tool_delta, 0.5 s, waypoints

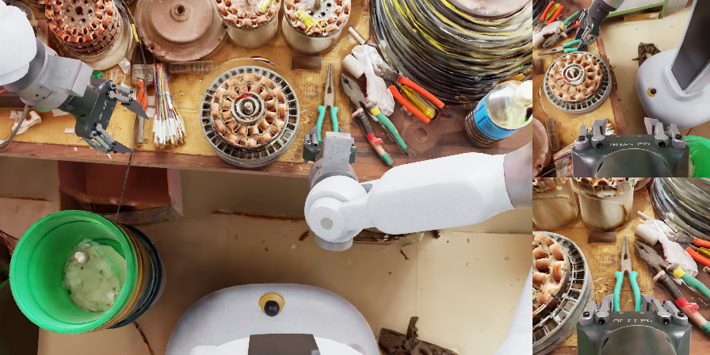R 115 1157 310, 5 78 62, 100 0 -8, 42. L -203 977 255, 44 89 -14, -31 0 -95, 59. Camera 1583, 0 98 19, 100 0 0

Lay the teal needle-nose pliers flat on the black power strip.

R521502445503500495458 L500500500500500500487
